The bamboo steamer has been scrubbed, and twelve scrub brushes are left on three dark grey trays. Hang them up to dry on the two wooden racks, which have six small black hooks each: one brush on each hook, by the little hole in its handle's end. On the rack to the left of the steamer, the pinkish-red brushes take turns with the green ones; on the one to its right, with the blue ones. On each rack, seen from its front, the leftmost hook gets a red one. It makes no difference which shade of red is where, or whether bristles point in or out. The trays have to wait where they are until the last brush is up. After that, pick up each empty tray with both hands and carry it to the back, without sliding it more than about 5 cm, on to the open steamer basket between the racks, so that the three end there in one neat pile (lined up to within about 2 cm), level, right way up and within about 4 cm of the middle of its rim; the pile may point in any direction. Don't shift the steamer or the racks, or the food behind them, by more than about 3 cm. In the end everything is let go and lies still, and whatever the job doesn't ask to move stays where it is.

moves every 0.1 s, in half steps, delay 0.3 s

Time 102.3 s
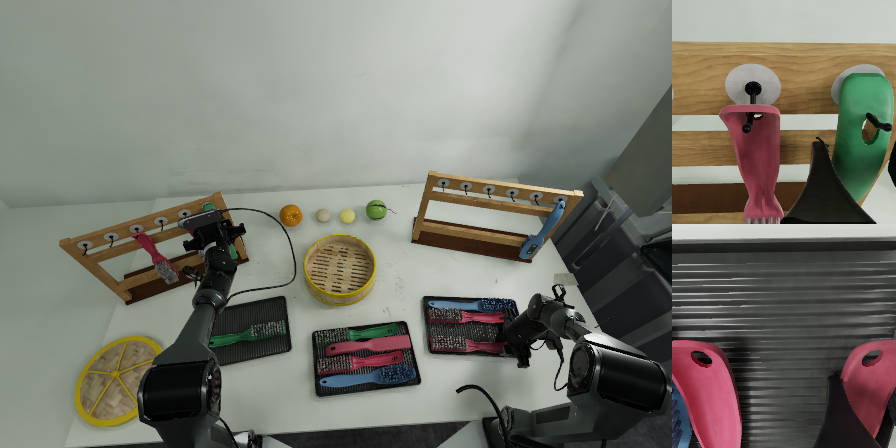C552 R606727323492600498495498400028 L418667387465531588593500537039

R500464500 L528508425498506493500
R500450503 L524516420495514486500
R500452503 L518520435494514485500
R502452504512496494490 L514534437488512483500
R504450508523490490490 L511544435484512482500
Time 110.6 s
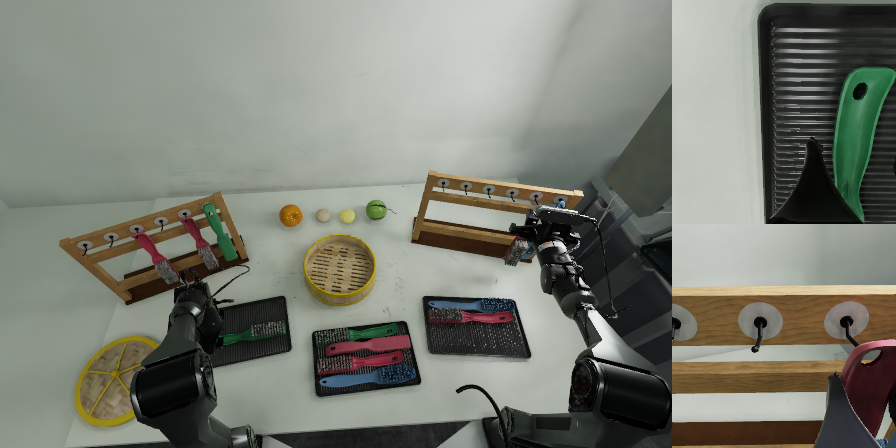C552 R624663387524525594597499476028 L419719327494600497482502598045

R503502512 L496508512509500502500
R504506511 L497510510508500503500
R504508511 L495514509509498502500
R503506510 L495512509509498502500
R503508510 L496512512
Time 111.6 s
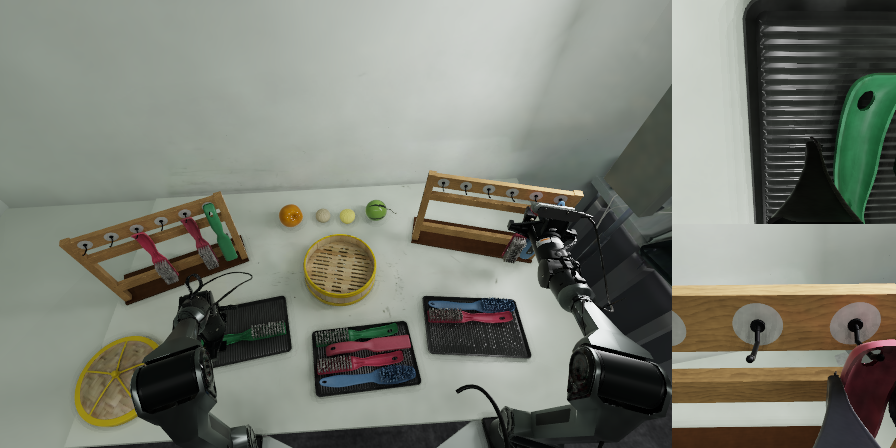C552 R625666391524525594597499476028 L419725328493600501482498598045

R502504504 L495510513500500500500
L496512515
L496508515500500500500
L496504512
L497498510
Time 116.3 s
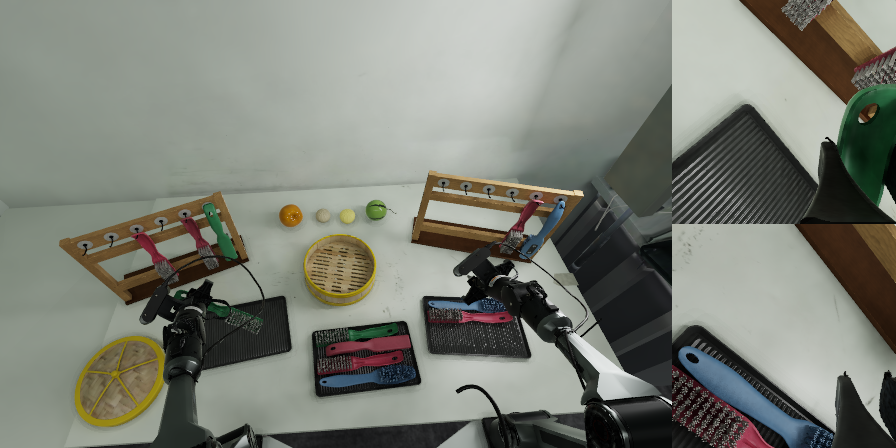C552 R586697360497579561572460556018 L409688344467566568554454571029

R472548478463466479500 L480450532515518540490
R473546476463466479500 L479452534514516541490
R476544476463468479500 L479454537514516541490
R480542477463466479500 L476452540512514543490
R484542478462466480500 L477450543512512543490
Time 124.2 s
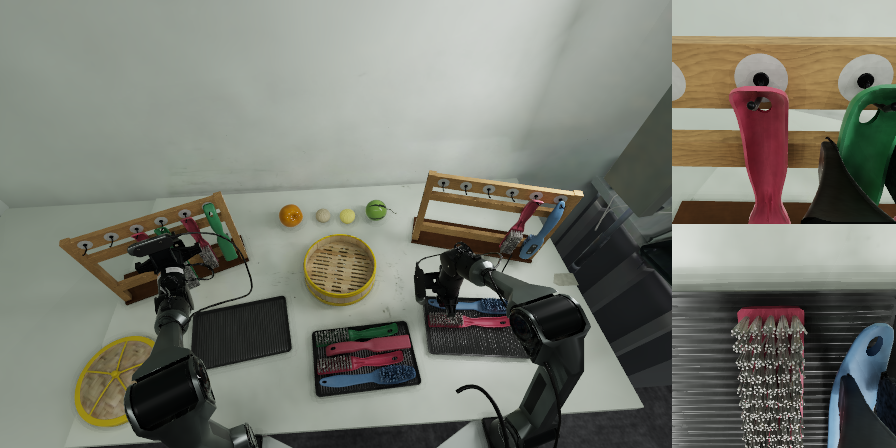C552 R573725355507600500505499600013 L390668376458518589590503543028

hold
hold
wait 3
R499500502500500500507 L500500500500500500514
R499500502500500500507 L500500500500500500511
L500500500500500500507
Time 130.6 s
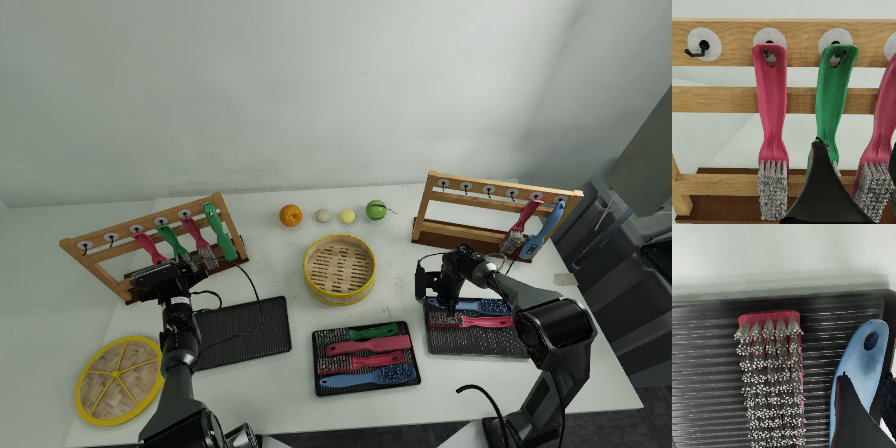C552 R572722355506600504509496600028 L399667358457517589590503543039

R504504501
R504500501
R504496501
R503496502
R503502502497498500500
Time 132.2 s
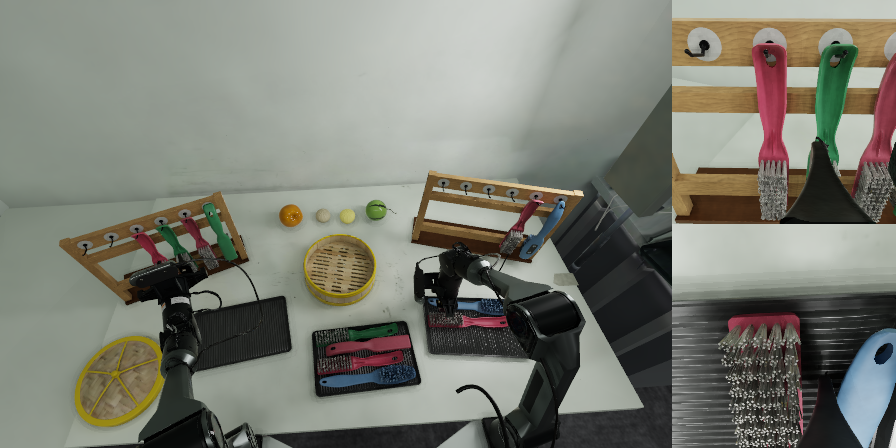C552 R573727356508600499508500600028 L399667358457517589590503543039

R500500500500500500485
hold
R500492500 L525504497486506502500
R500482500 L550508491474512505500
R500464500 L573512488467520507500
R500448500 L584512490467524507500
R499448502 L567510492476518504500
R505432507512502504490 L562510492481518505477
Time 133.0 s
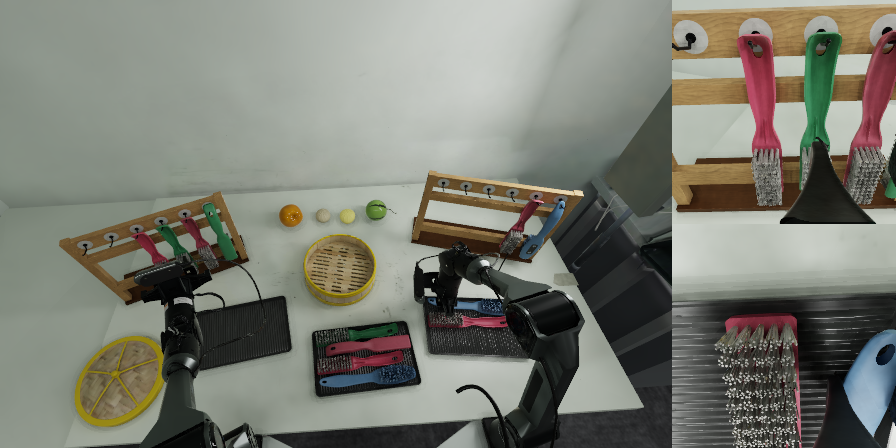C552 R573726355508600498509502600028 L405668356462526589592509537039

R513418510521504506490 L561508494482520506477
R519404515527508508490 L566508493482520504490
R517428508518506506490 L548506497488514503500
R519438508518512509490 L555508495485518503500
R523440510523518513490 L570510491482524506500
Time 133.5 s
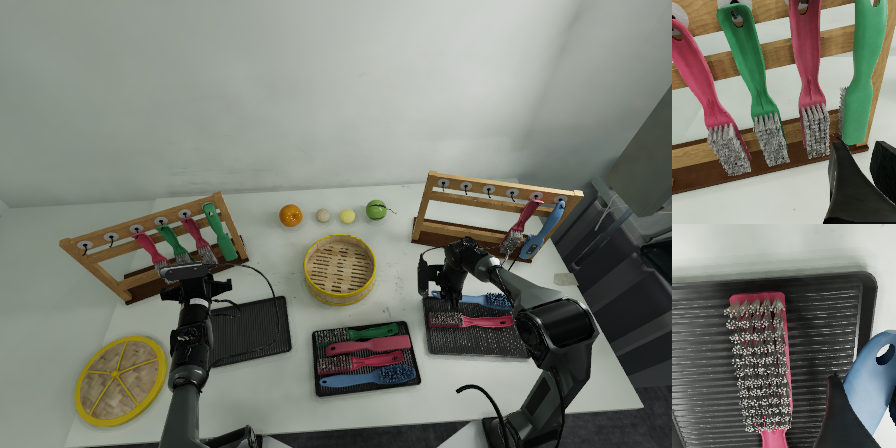C552 R575714358506600506511493599028 L419671353474540588596517521017

R520446510523516513490 L565508492483522505500
R519448512526520515490 L567510492483524505500
R519450515528524519490 L573514491482526504500
R515458514525520517490 L562510492485522503500
R516454518526522518490 L566512491483524505500
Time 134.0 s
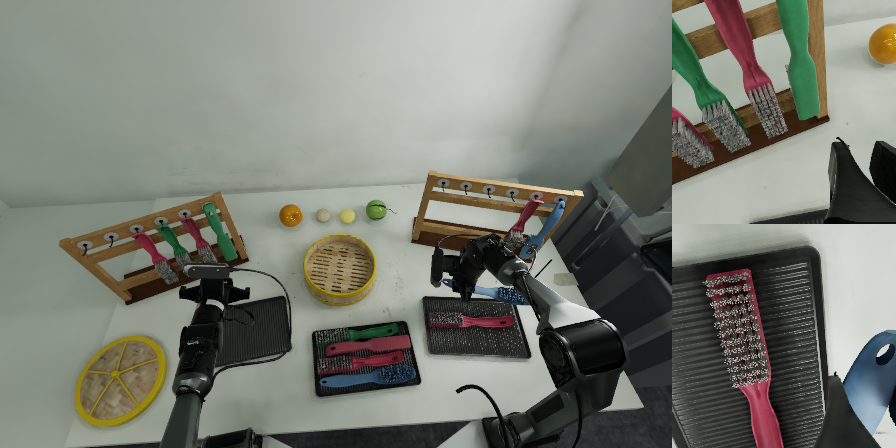C552 R579704359502598518520482596028 L431674351485549586598522505017

R520448520528526519490 L574512489481528505500
R515456517523522516490 L557508492486524505500
R516454518528524517490 L560512491483526505500
R521450519531526519490 L571516490481530505500
R516456518526520515490 L559512493485522503500
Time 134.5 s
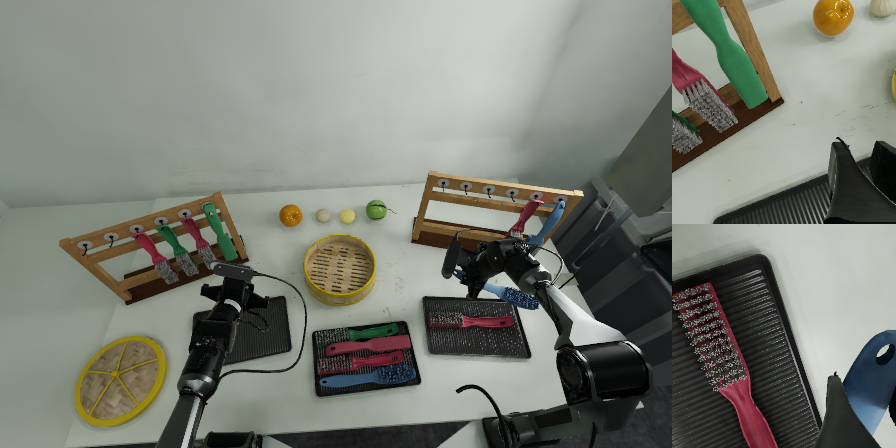C552 R584697362495594533538471588028 L444677349498560580595525484017

R520452520528522517490 L562520492481524505500
R523448523529526518490 L570524491478528506500
R530440526534532521490 L583528488474534510500
R532436527538534522490 L587530487473536512500
R533436529540534524490 L588530485473536512500
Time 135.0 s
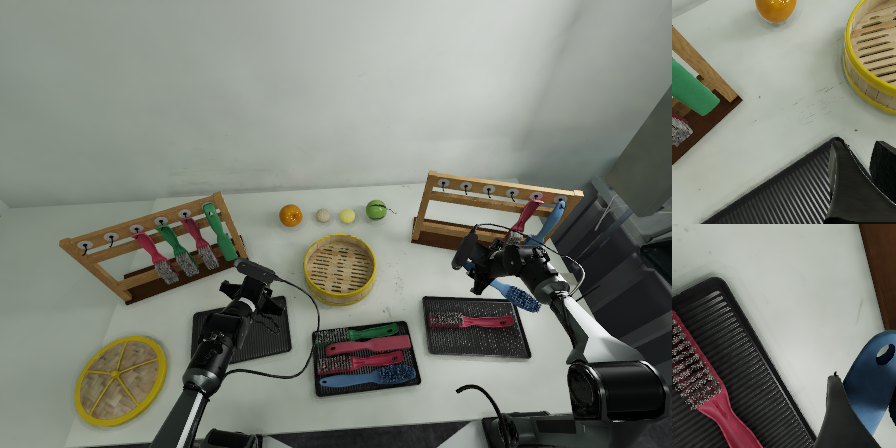C552 R588691365493588547554464576028 L457680346509569572590526464017

R533436529540534524490 L588532485473536512500
R534436531537534524490 L586532484473536515500
R535436530537534524490 L588532482473536515500
R535438530537534524490 L588534482473536515500
R535438530539534525490 L588536482472536516500
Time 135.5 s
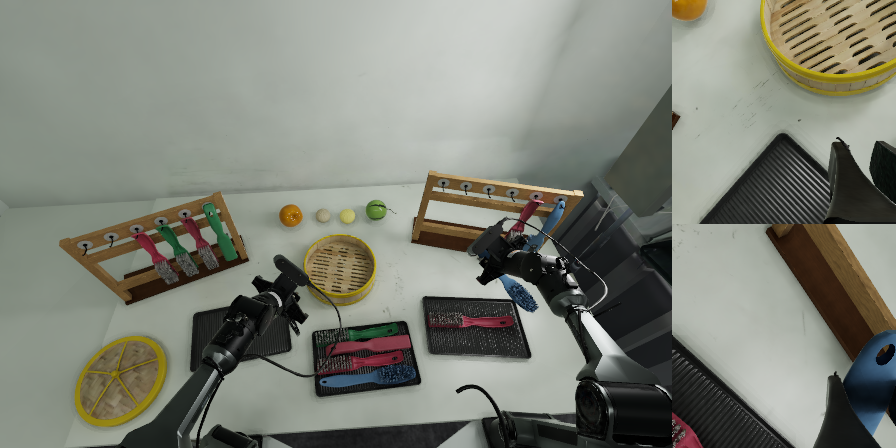C552 R595682370494575566575459553028 L474686343519582555575524438017

R524450521529524518490 L561526487481524511500
R525450520529524518490 L561526484481522511500
R528448522531526519490 L569528483480526512500
R524454518526522515490 L558524487483522509500
R525452520528524517490 L562530485483524512500
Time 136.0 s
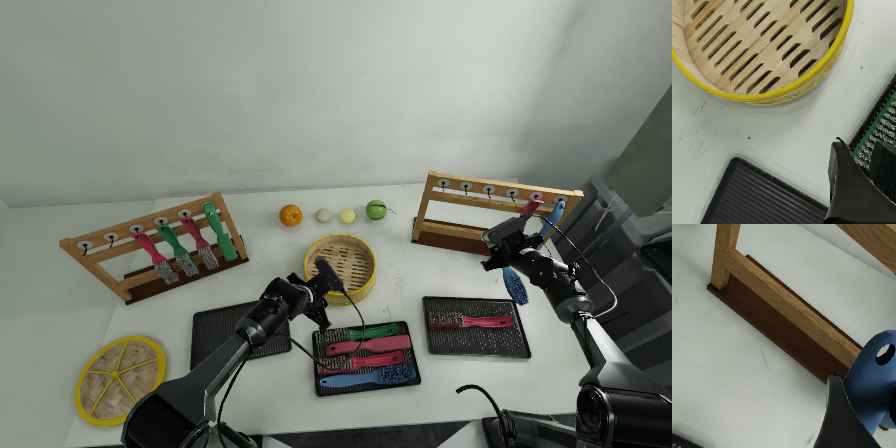C552 R600676375499561579588464530028 L489691341520591537557520420017

R527454521529526518490 L569534483482524514500
R524458518526522515490 L562530482483522512500
R522460520526522518490 L563534481482522514500
R521466522527524521490 L568536482480524515500
R521470519524522518490 L565534482482522514500
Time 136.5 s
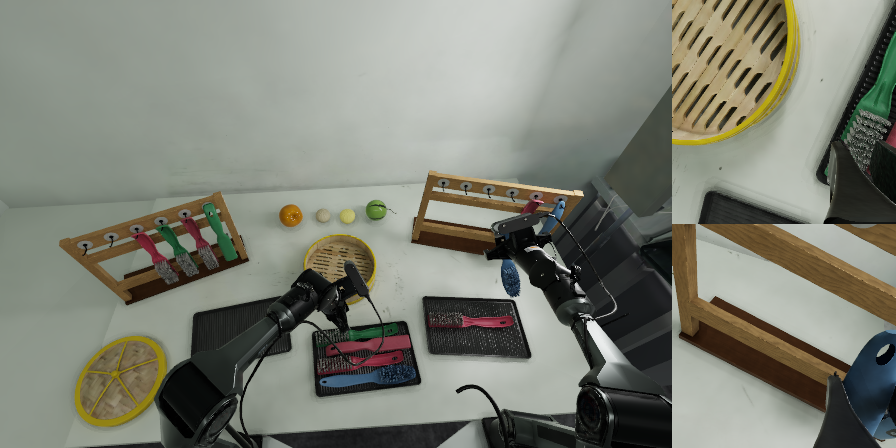C552 R605670379505549587595471510028 L502697338516596524542515410017

R518474519524522518490 L566540481483524515500
R514474518524520518490 L564544479483524515500
R512476517524520518490 L564544479485522513500
R510478513519514512490 L544532483487516510500
R505480509517510508490 L532532485488512509500
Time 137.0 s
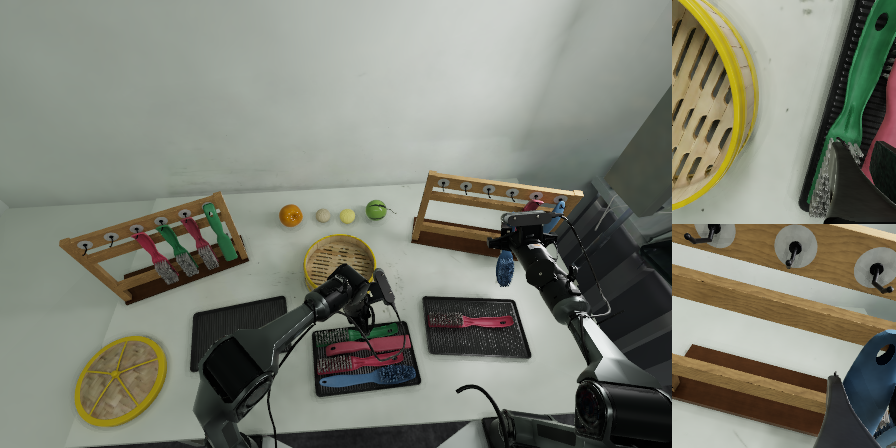C552 R608667383514539591598484492028 L514704336509599512526509404017

R502482507515510507490 L525532487488510509500
R501482506515510507490 L524534486488508509500
R503482505513508505490 L521530486488508509500
R505482504512508504490 L518526486489506507500
R503482502511508506490 L517522488491506505500
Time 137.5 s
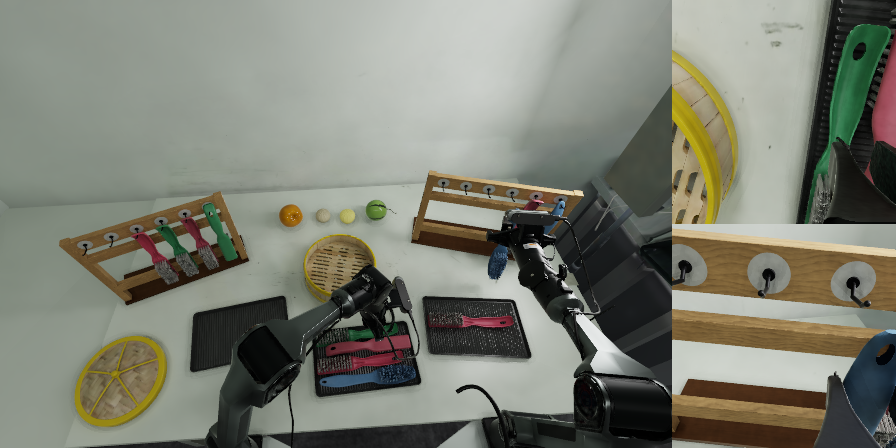C552 R609667385518533593598493483028 L521711335504600505517504402017

R502482501509506505490 L515520487493506505500
R503484502509506505490 L515518487493506505500
R503484502509506502490 L515518487493506505500
R502484501509506502490 L511516489493506505500
R502484501507504501490 L507512491495504503500
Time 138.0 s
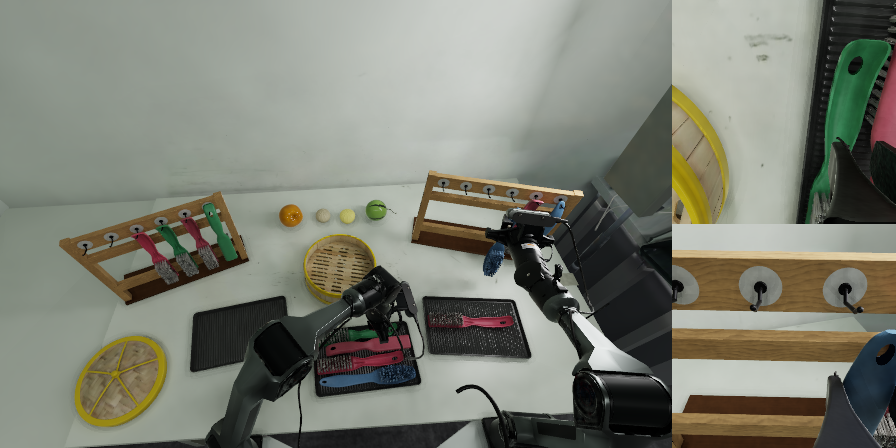C552 R610666386521530593598498479028 L524715335500600502514501401017

R503484500507504501490 L505508491496502502500
R501484498507502498490 L505504491
R501484498507502498490 L505504491
R501486498 L505504491
R501488498 L503504492
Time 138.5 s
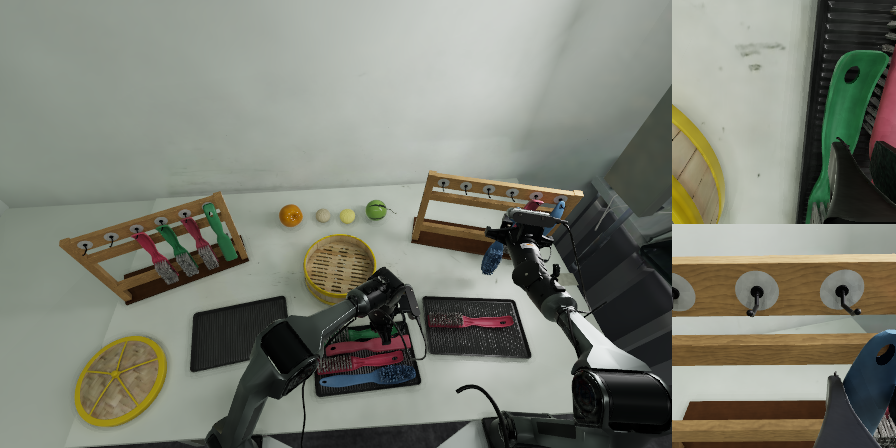C552 R610666386522529593597499477028 L525716334499600500513500401017

R500492500 L502502494
R498492499 L502502497
R498494499
R498494499
hold
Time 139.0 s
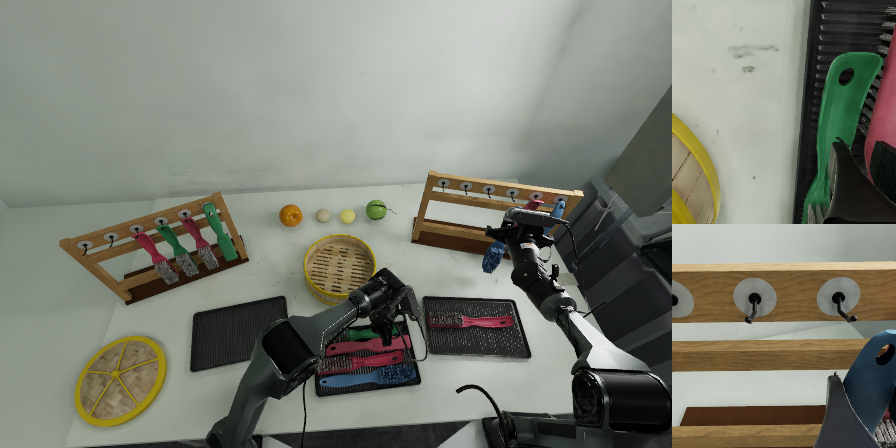C552 R610665386523527593597499476028 L525717333498600499512499401017

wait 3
R498502506 L504502501
R497502510 L509504502501502498500
R497502510 L509504502
R499502517 L510506503501502498500
R501504521 L512506504502502497500
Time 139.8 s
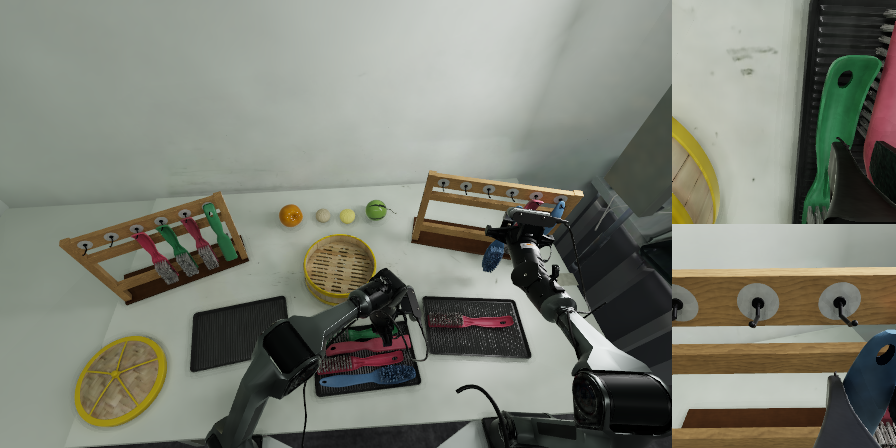C552 R610664386523526594597499476028 L526717333498600499512499401017

R501504518 L512504504
R502506520 L512506504502502497500
R504506521 L515506507504504495500
R504506518 L512506507504502495500
R503504512 L511508506504502495500
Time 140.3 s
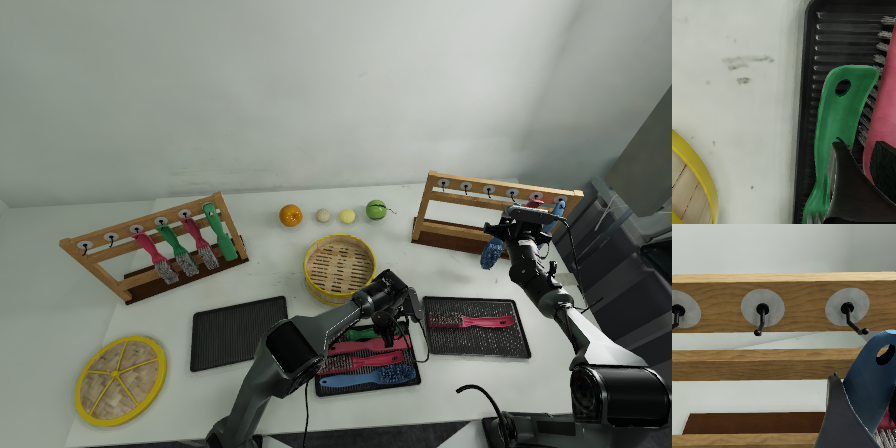C552 R609665388523526594597499476028 L527718333498600499511499401017

R504504508 L508512506504502495500
R504502508 L505514504
R504502508 L502520501
R504502508 L500522500500500500500
R503502505 L500520500
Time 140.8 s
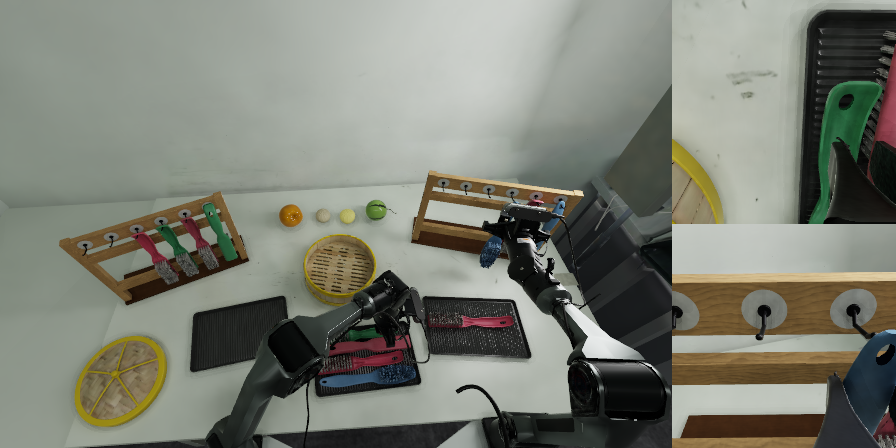C552 R609665390523527594597499476028 L528719334500600501509501400017

L500514500
L500508500
L500506500
L500506500
L500504500
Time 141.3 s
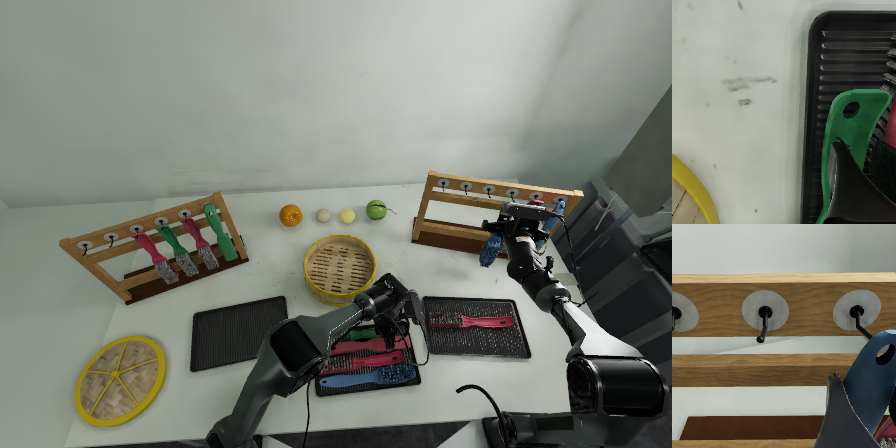C552 R609665391523527594597499477028 L528722334500600500509500400017

hold
hold
hold
hold
R504502498
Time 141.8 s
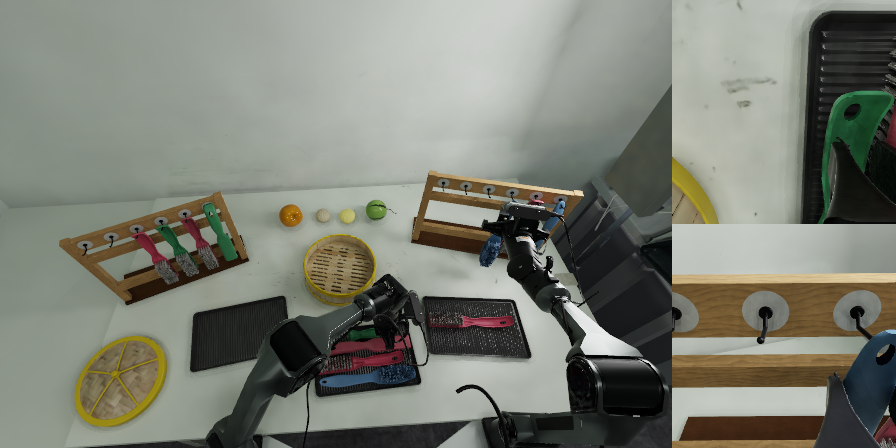C552 R609665391523527594597499477028 L528723334500600500509500400017

R507504498
R507504498
R504504498
R502506497
R502506497
R502506497
R502506497
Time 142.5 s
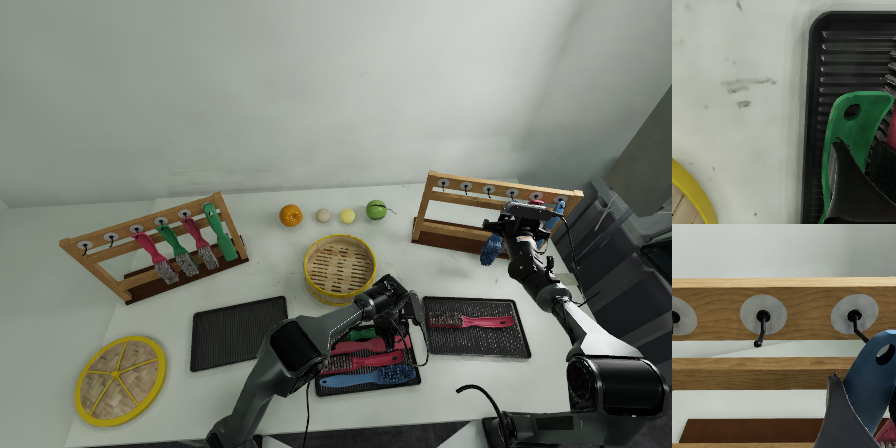C552 R610665391523526594597499477028 L528723334500600500509500400017

R501506498
R500504497
hold
hold
hold
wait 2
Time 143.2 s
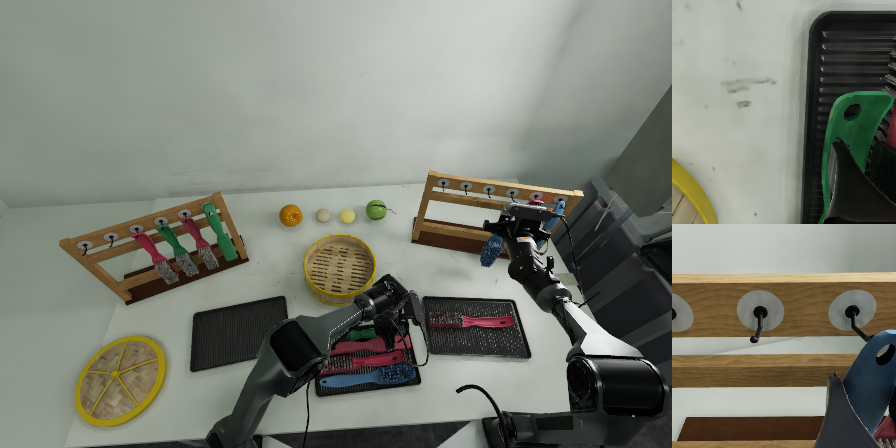C552 R610666391523527594597499477028 L528723334500600500509500400017

R500494503 L499502502
R501490506502500501490 L499504504499500502500
R501490511 L499502504
R503490515 L499502504
R505492517 L499498504500500500518
R504496518 L501498506500500500518
R504498518 L501498506500500500509
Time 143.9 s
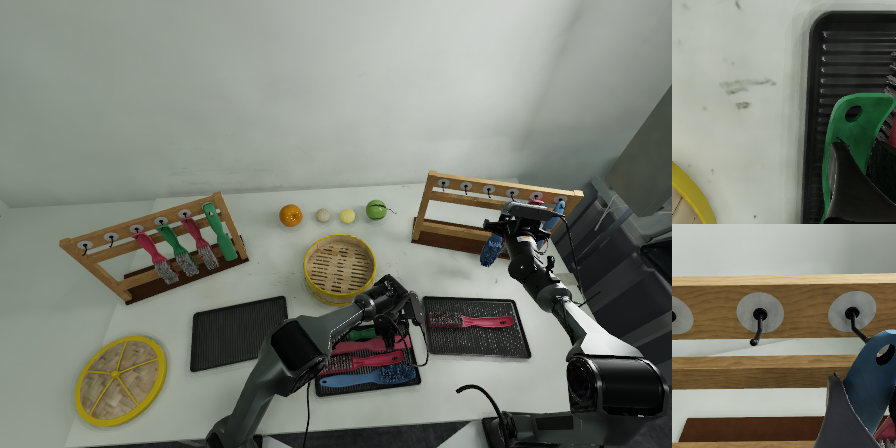C552 R610665391523526594597500476028 L528723334500600500508500400017

R505498519504500498490 L499498504
R503498515 L498498503
R505498514 L498504503
R506496515 L499510502498500503500
R506494515 L499514502
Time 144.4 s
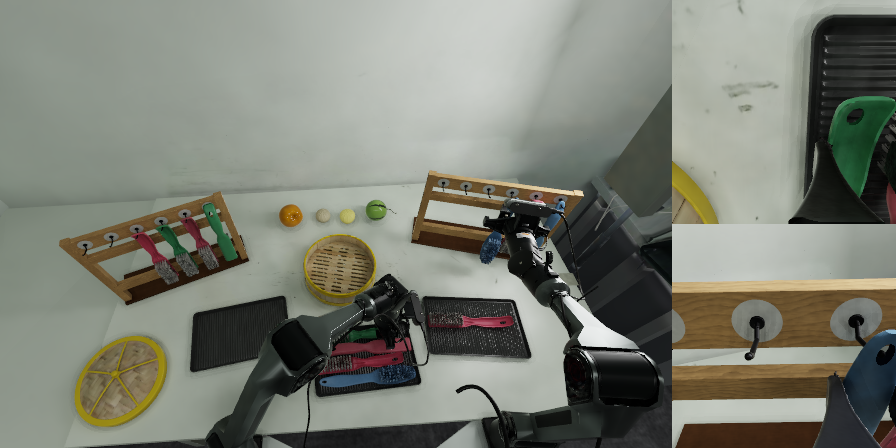C552 R611666394523527594597500476028 L529723334500600500508500400035

R506494515 L498516499
R508496516 L497516498498500503500
R506494515 L498514499
R506492512 L498510499
R504488508 L500504500
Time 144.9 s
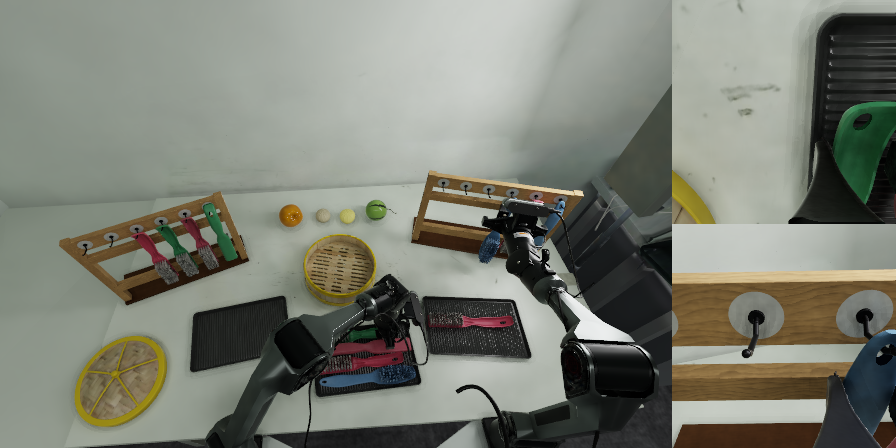C552 R611668396523527594597500476028 L529725334499600499508499400035

R505488507 L500502500500500500476
R503488505 L500502500500500500476
R503488505 L502502501500500500484
R503490505 L500502500500500500484
R502494504 L500502500500500500484
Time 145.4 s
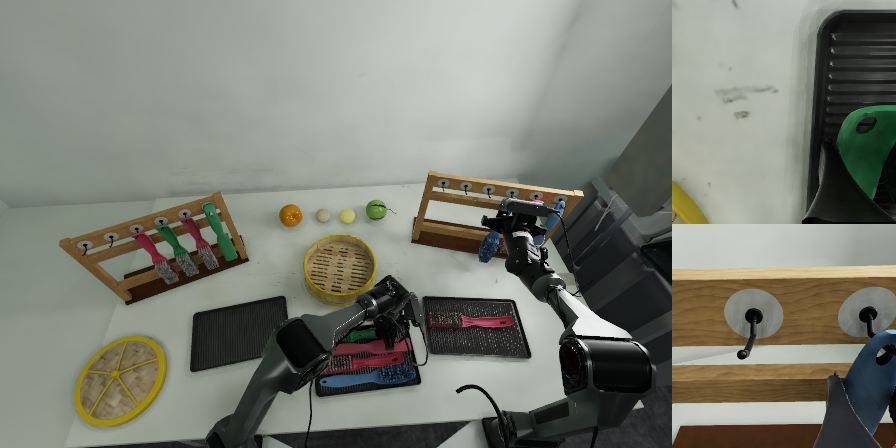C552 R612668397523527594597500476028 L528726334498600499508499400028

hold
hold
hold
hold
R500500500500500500514 L500492500
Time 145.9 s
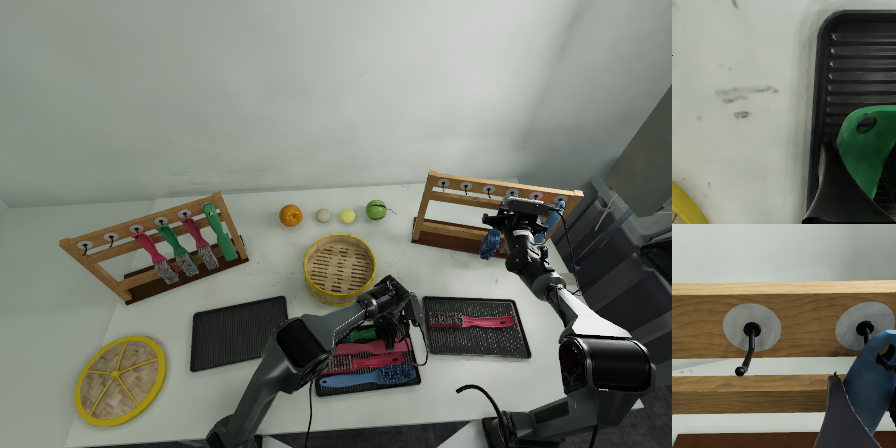C552 R612667397523525594597499476028 L528727334498600499508499400028

R500500500500500500512 L500482500
R497500490500500500508 L500464500
R494502478 L500444500
R491504463 L487426500508500496490
R487504452 L474410500516500492490
R486504446 L466406501521498489490
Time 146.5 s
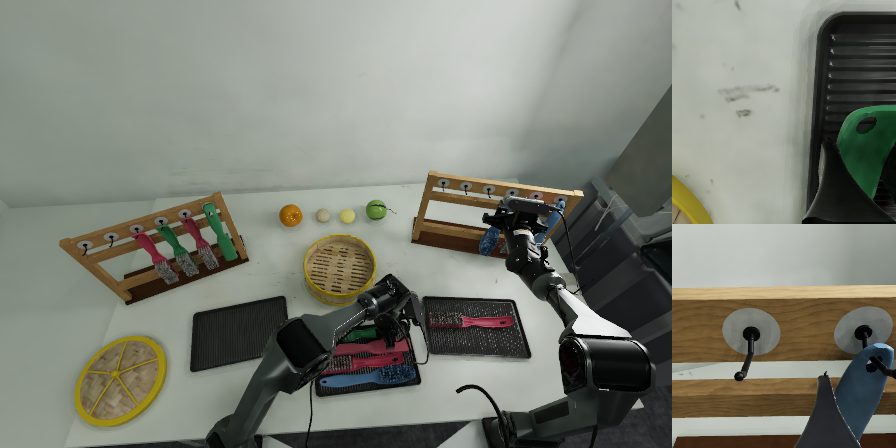C552 R612667397524524594597499476039 L528724334497600498508498400028

R485508445495498509500 L451418505523496490490
R482514445495498516500 L438428508525494491490
R482520445493496522500 L431434510525492491490
R484522462491496518500 L453454509518494494490
R486528463489496517500 L450458509518492494490
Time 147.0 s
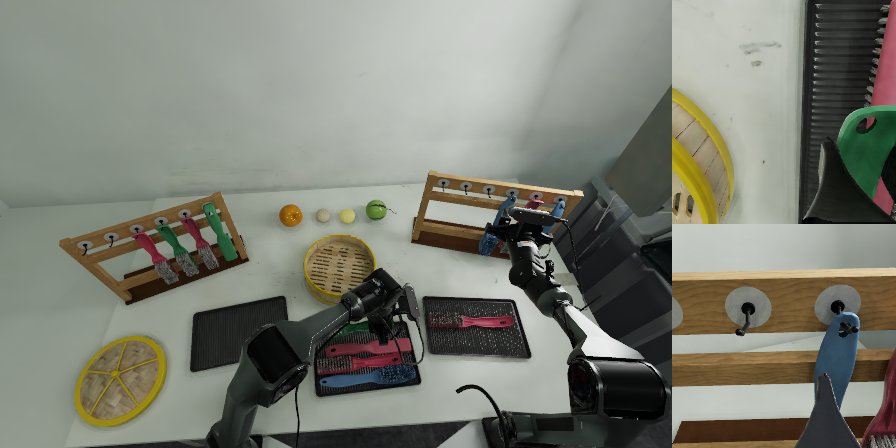C552 R611666387524524594597501475039 L521708333503600508509508401028

R488532460488498519500 L441458507519490495490
R489538453487500523500 L428452507523488493490
R489540453486500525508 L421450510526488493490
R490542454486500525508 L419452510527488491490
R490544457483500525500 L419454510527488491490
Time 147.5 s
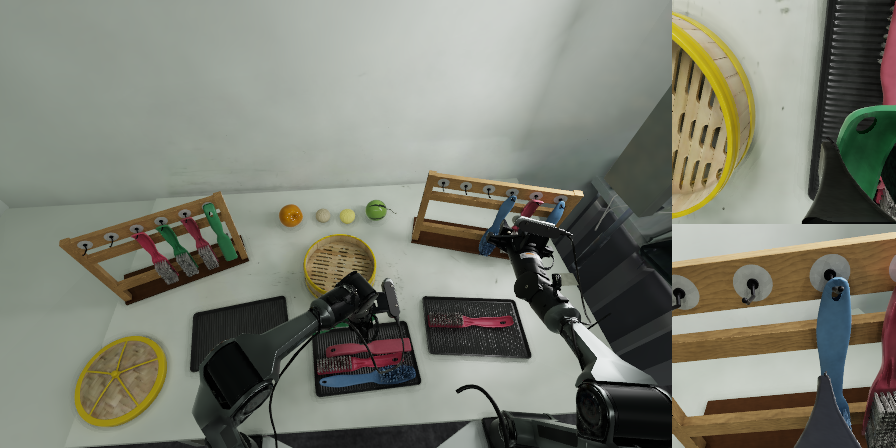C552 R609669380519530593596514476039 L509699334506598520514519403028

R490544457483502525500 L419456510527486491490
R491544460483502522500 L419458510527484491490
R491544460483502522500 L417460509529484492490
R493534469486502517500 L445470508521490493490
R493536469488504519500 L445470508522488494490
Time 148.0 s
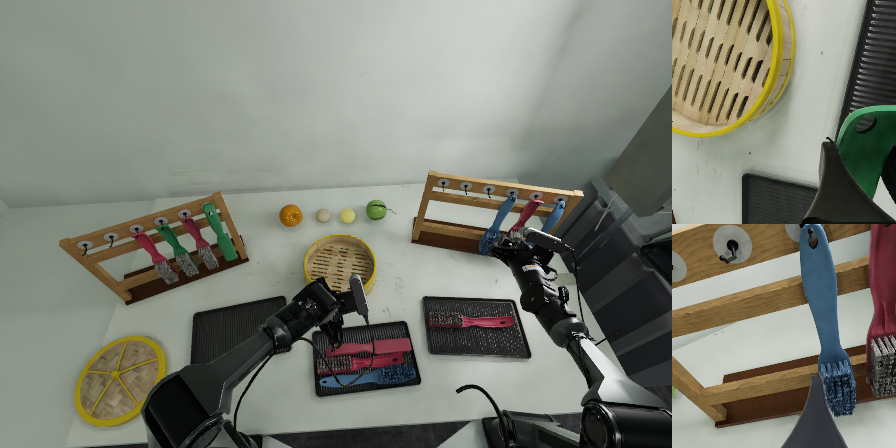C552 R608675372516540590592527472046 L492691335509593536525533409028

R493538467487504520500 L435470508526486493490
R493542464484504520500 L424466509529484492490
R491544463483504522500 L419464510531480493490
R491546463482506524500 L419464510531480493490
R491544465482506524500 L424466509529480495490
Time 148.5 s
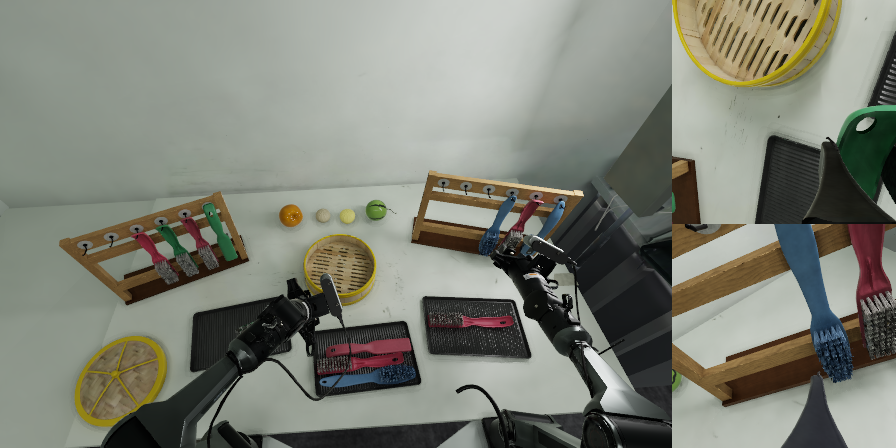C552 R608680367514548587587536467046 L478686335508586550535545417028

R491544465482508524500 L424466509531480496490
R491544463482510524500 L419466510530478498490
R491540465483508522500 L427468509527480498490
R491540465480508520500 L427468509527480501490
R493542467480508520500 L423468508529478502490
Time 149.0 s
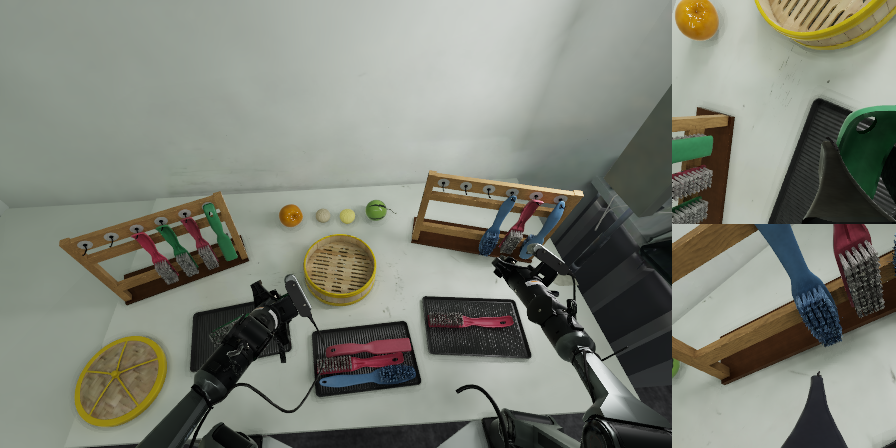C552 R607686362511557581579544458046 L461681336501576565547557433028

R493540467481508518500 L428470507526480503490
R493538469479508517500 L425468508526478503490
R492540468478510518500 L421468510526476505490
R493540469478510518500 L427468509523478506490
R495538471479510517500 L424468509522478507490
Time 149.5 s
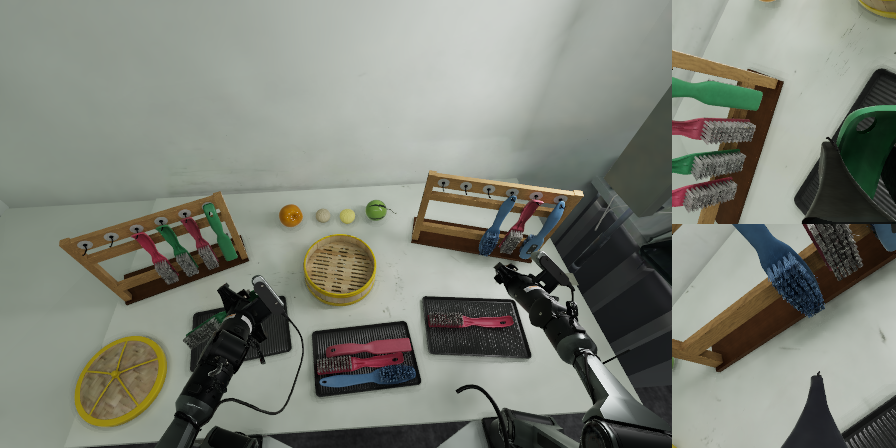C552 R607691358509566575570549449046 L445677337489565575556566451028

R495538474479510517500 L420468508521478509490
R494538475479510517500 L420468508520478510490
R494538475478512516500 L419468510519478512490
R494536475478512516500 L417472512516478512490
R494534475478512516500 L417474512516480512490
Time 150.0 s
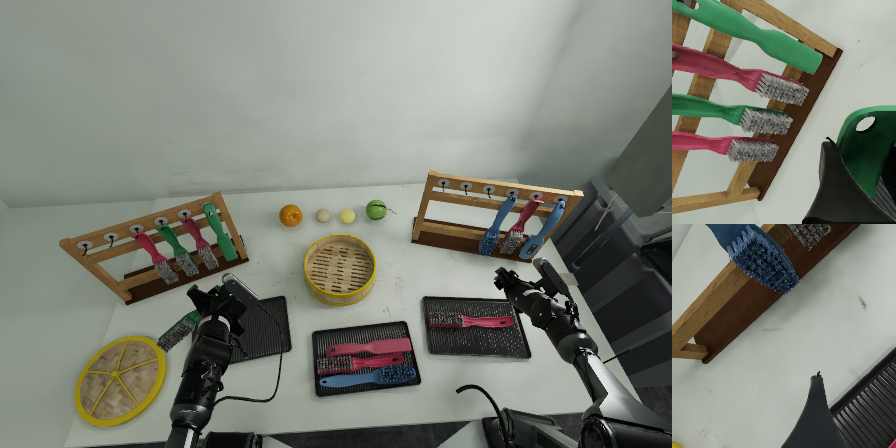C552 R607697353507574567560551438046 L427673339471554579560574471028

R493528479481506511500 L445480508511488509490
R495528481481506511500 L446480511511490509490
R496528479481508511500 L436478514510490510490
R494532478477512513500 L421472517511488511490
R495526481483508509500 L448474515508492509490
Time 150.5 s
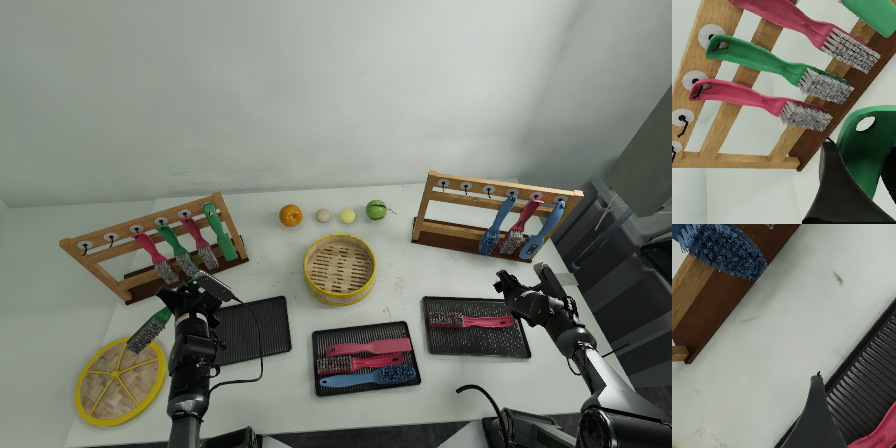C552 R606701351505581559550548428046 L412670340457546577558580484028

R494530478479510511500 L479478511529480472490
R494534475475514513500 L497482508553464432490
R494538472468518515500 L501484506570452405490
R495540471466520517500 L502488507574448395490
R494538472466520514500 L502488507577448392490
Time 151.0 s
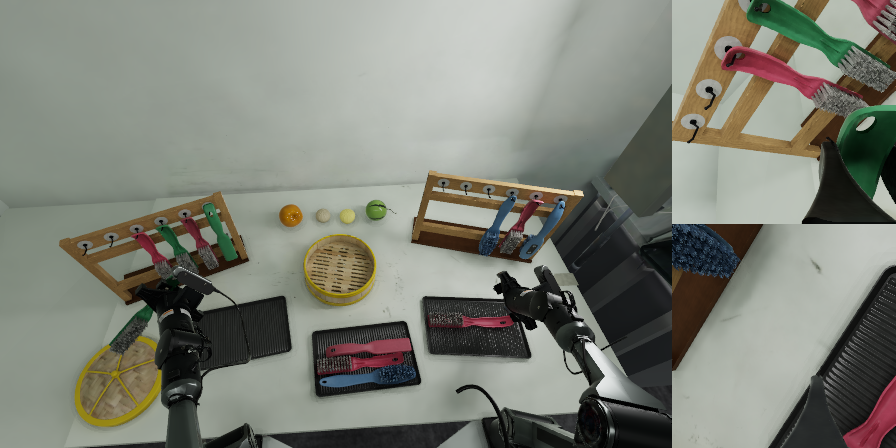C552 R607705349504587550541544420046 L402668341449542575567574504028

R492538471465520513500 L503488505575446391490
R493532474467520510500 L474484510554462431490
R493528474471518508500 L445478515533476470490
R493526477472514506500 L427474519517488498490
R492524478474514505500 L423470524511498509490
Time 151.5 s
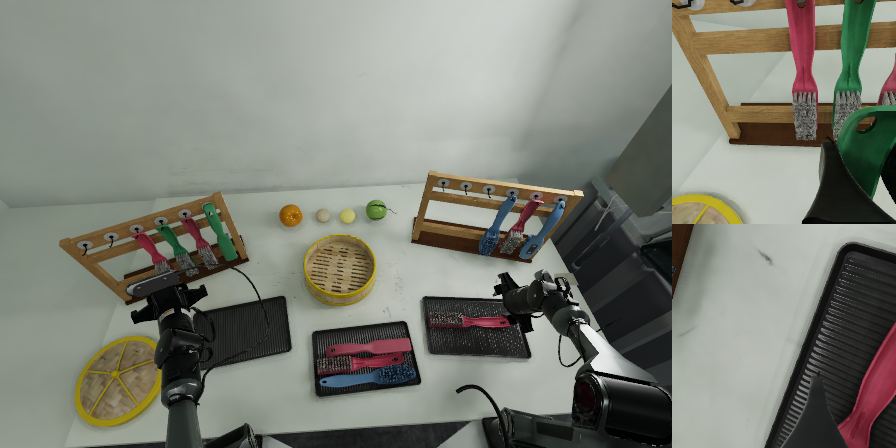C552 R607710346503595532523531408046 L401668341449542575583501556028

R492524478474514505500 L423470526511502511490
R492522478474514505500 L425470528510504513490
R493520477475514503500 L434472529509510512490
R492516478476514502500 L445474531506514512490
R493514479477512500500 L457478530507516508490
